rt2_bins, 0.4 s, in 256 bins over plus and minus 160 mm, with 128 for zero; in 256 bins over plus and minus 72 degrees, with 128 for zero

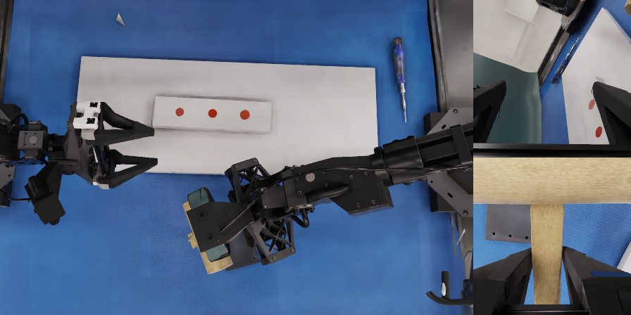R -117 -32 95, -13 27 -95, 93 38 -2, 20. L -13 115 161, 1 -100 -6, -42 5 -90, 66. Camera -159 3 794, 21 -3 -98, 1 -100 4

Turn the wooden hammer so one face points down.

0 181 123 138 127 126 98 255 126 112 101 128 94 126 0
